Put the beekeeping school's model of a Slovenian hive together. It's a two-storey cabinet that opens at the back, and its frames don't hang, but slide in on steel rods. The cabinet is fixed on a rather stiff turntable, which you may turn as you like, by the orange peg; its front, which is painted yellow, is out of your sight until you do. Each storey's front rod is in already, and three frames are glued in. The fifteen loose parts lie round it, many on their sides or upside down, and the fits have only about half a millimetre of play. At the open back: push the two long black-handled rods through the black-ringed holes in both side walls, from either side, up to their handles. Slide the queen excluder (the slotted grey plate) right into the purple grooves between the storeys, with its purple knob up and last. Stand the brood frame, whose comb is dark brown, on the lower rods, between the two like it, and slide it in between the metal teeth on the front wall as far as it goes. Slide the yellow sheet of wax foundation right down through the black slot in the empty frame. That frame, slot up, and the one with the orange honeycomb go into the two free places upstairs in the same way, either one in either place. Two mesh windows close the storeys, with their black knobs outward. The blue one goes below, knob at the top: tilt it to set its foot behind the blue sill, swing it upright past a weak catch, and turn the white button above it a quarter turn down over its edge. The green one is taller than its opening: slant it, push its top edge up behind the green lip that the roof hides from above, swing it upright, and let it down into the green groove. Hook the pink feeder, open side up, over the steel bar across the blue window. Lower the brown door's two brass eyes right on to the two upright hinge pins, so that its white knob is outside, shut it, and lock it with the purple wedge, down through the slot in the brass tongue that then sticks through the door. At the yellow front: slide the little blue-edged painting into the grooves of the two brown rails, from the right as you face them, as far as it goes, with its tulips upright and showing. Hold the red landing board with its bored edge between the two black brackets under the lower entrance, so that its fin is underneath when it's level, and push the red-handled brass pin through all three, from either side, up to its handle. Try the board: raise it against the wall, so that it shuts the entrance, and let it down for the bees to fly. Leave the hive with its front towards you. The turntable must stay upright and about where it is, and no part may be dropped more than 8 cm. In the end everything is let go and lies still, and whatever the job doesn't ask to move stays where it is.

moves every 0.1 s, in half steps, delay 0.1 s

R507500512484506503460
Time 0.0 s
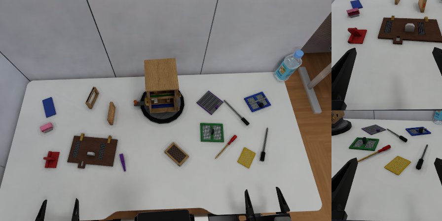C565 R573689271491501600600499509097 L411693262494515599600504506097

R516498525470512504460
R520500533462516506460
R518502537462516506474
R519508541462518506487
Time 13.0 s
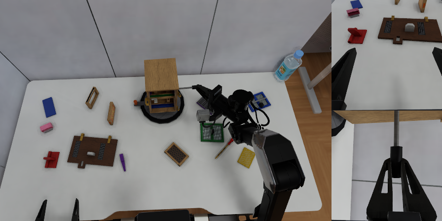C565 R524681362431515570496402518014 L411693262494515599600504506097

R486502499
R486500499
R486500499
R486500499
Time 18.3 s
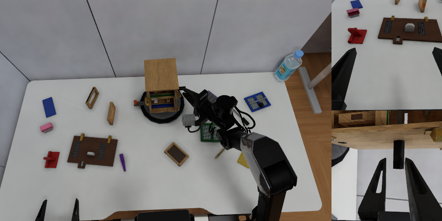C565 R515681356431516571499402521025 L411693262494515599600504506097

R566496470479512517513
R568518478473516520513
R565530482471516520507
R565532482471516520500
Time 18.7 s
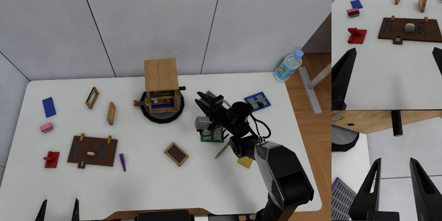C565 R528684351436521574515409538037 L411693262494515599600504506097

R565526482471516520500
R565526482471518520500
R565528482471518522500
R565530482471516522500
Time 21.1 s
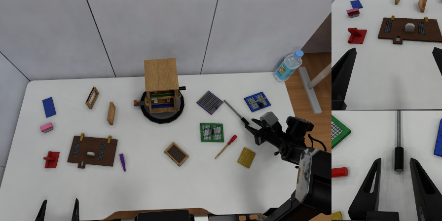C565 R580709337449553568579498561037 L411693262494515599600504506097

R514504499496504506500
R508502499
R504498500
R502496502
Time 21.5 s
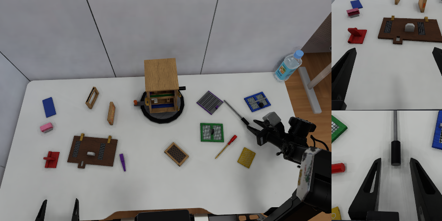C565 R582710336449554568580501560037 L411693262494515599600504506097

R502496502
R502496502
hold
hold
hold
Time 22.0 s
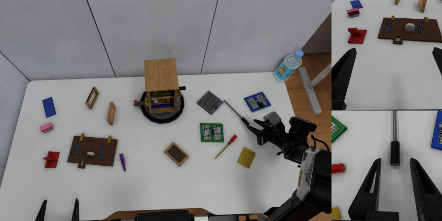C565 R582710336449553568580501560037 L411693262494515599600504506097

hold
R485516511498500500492
R473534520498498500492
R471540518
R481538509
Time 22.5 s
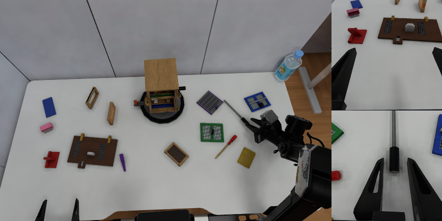C565 R579714340449553567580501560030 L411693262494515599600504506097

R492528503
R494524502
R496516500
R498508498
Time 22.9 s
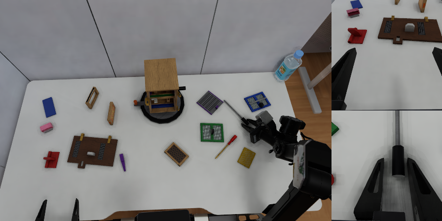C565 R578717341449553568580500560030 L411693262494515599600504506097

R498506496496502500470
R498506496496502500470
R496506496498500500484
R496506496498500500487
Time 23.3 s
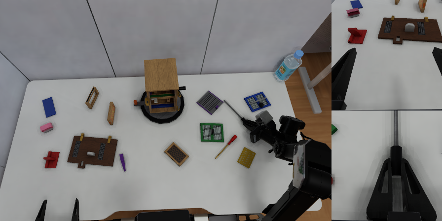C565 R579717341449553568580500560014 L411693262494515599600504506097

R496506496498500500487
R496506496498500500487
R500492500
R504478504500500498490
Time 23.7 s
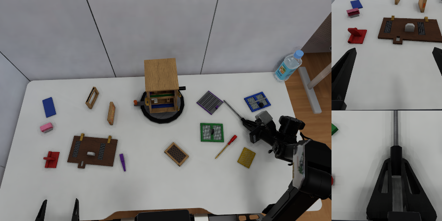C565 R578717340449554567580501560014 L411693262494515599600504506097

R508462505
R508448505506500500490
R507456509508500501490
R509470511510500499490
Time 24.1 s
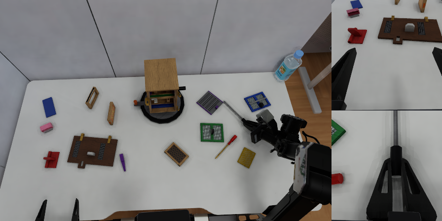C565 R578713339449555566580503560014 L411693262494515599600504506097

R505484508506500498490
R506486506
R505486508506500498490
R505486510508500499490
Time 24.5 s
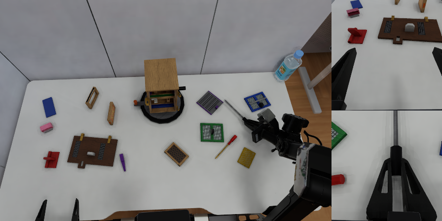C565 R579712340449555566580503560014 L411693262494515599600504506097

R504488506
R502494502
R502496502
hold
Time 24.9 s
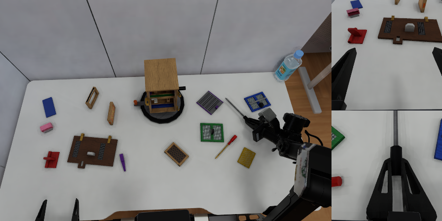C565 R579711340449553568580501560014 L411693262494515599600504506097

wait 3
R483484509506488496490
R467468516512478493490
R458474523518472493490
R456488527520468493490
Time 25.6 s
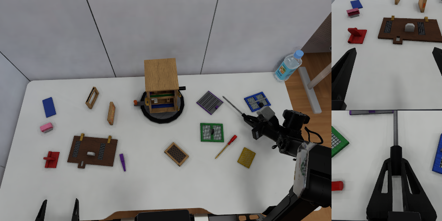C565 R575706343443549566572492569014 L411693262494515599600504506097

R458502527519468491490
R458504527517468491490
R458500525516468493490
R458498527518468493490
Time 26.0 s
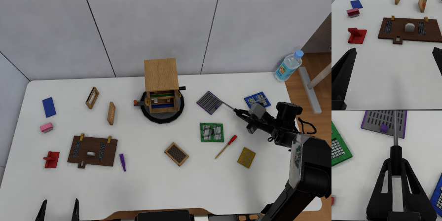C565 R567705348432544558554477581014 L411693262494515599600504506097

R458500527519468491490
R456500527519468491490
R456500527518470493490
R456500527518470493490
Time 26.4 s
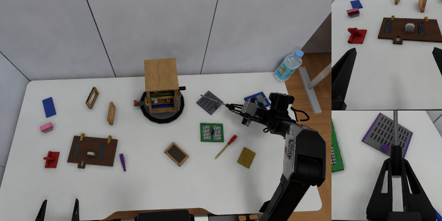C565 R558704354421540547530458586014 L411693262494515599600504506097

R458500527519468491490
R458498527519468491490
R458498527519468491490
R456500527518468493490
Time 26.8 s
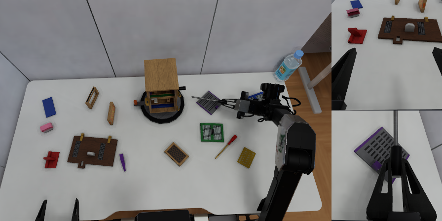C565 R552703359416540536510445583014 L411693262494515599600504506097

R471500518508482497490
R475504512504488496490
R473502508508486495490
R471500510508486497490
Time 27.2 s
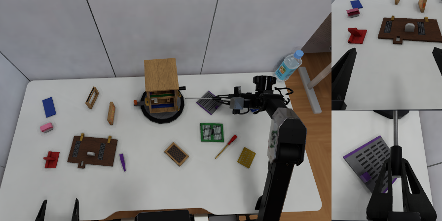C565 R547703362413540529498439579014 L411693262494515599600504506097

R475502508504488498490
R480504505502492498490
R482504501
R480504497
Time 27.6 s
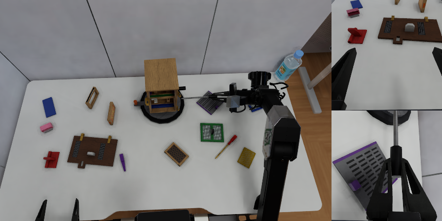C565 R542703363412540525493436577014 L411693262494515599600504506097

R480502497
R480502497
R486502495
R492502495
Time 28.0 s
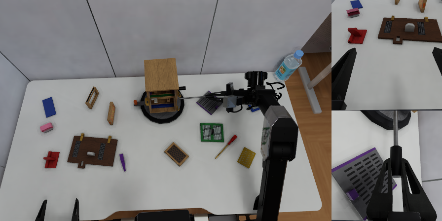C565 R540702363412540525493436577014 L411693262494515599600504506097

hold
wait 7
R498498502502502498490
R494498502
R494496500
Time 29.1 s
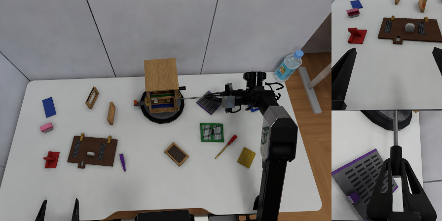C565 R539702363412541526493436577014 L411693262494515599600504506097

hold
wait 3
R500500502
R492500499
R486502499
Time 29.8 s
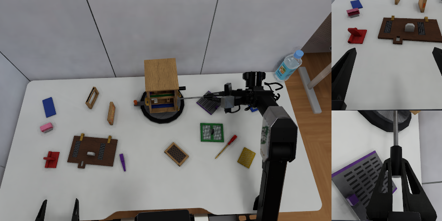C565 R539702363412541526493436576014 L411693262494515599600504506097

R486502497
R486500499
R486498499
R486498497
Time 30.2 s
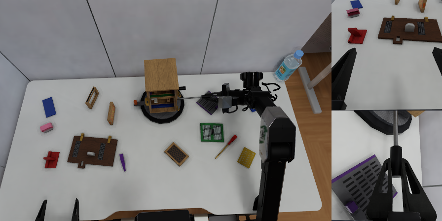C565 R536702363412541526493436577014 L411693262494515599600504506097

R484498499
R484500499
R486500499
R486500499
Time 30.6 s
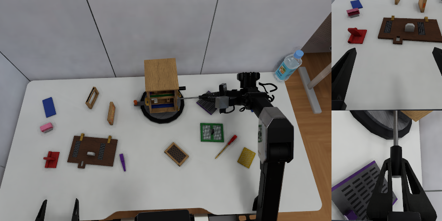C565 R533703362412541526493436577014 L411693262494515599600504506097

R486498499
R488498499
R486500499
R486500499
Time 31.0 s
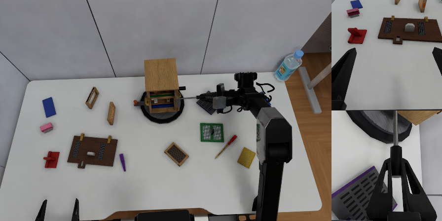C565 R531703362412541526493436577014 L411693262494515599600504506097

R486498499
R486498499
R486500499
R486500499
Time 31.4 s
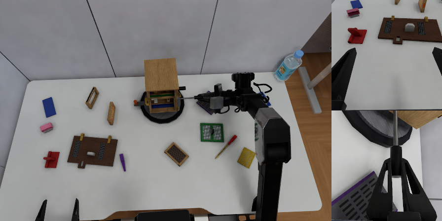C565 R528703362412541526493436577014 L411693262494515599600504506097

R486500499
R486498499
R486498499
R486500499
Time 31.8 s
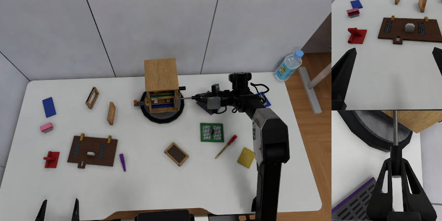C565 R526703362412541526493436577014 L411693262494515599600504506097

R484500499
R488498499
R486498499
R486500499
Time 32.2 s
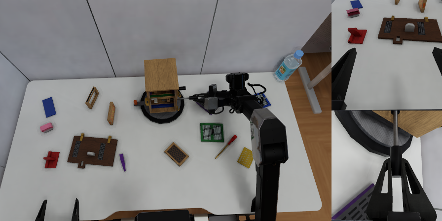C565 R524703362412541526493436577014 L411693262494515599600504506097

R486500499
R486500499
R486498499
R486498499
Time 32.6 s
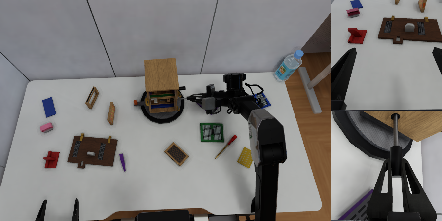C565 R521703362412541526493436577014 L411693262494515599600504506097

R486500499
R486500499
R486500499
R486500499
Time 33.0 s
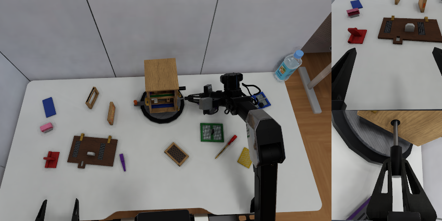C565 R518703361412541526493436577014 L411693262494515599600504506097

R486502499500500502490
R486502499
R486504499
R484504499
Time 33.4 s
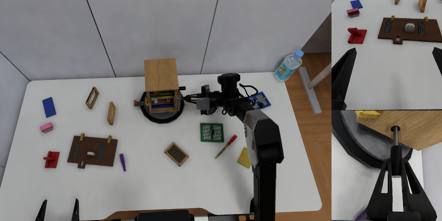C565 R516703361412540526493436577014 L411693262494515599600504506097

R484504499500500502490
R486504499
R488504499
R486504499
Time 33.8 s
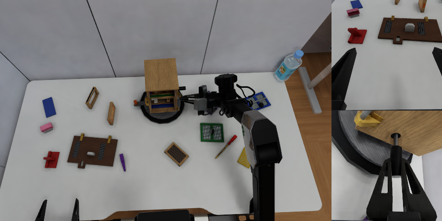C565 R513703361412539526494436577014 L411693262494515599600504506097

R486504499
R486502499
R486502499
R488502501
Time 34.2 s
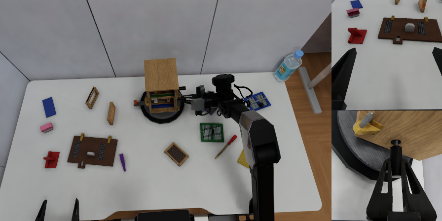C565 R511703361412539526494436577014 L411693262494515599600504506097

R490502501
R492500499
R490498499
R492500499
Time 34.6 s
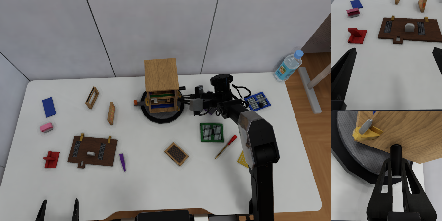C565 R510703361412539526494436577014 L411693262494515599600504506097

R494502500
R496502500
R496502500
R496502500
R496500500
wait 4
R502498502500500500514
R506496502500502500512
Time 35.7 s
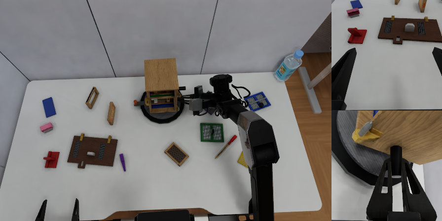C565 R509703361412539526494436577020 L411693262494515599600504506097

R504498500500500500509
R508504501
R508504501
R508504501
R508502501
R506502500
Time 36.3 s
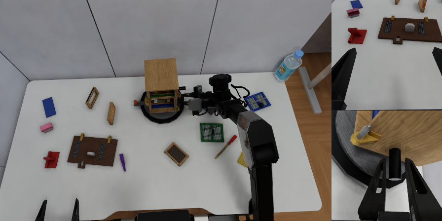C565 R509703360412539526494436577025 L411693262494515599600504506097

R504502500
hold
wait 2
R522490493
R543480485
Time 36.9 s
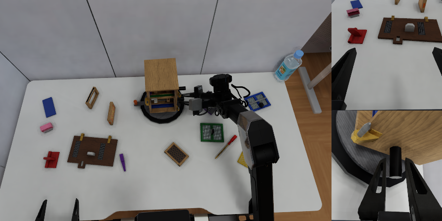C565 R512702360412539525493436577025 L411693262494515599600504506097

R561468486494508504500
R565462488491514507500
R561484490485520511511
R557506492479526513511
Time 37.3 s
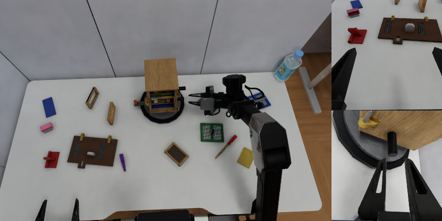C565 R522697358412537531503441581029 L411693262494515599600504506097

R551522491477528515506
R551526491477528515500
R551524489479528513500
R551520491479528513500
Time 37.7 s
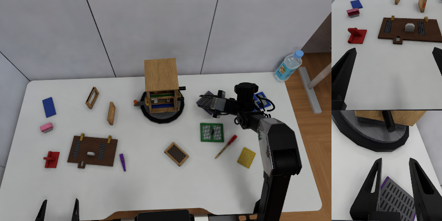C565 R532701357415533542525457587035 L411693262494515599600504506097

R551520491479528515500
R551520491479528515500
R551522491479528513500
R549520491479528513500
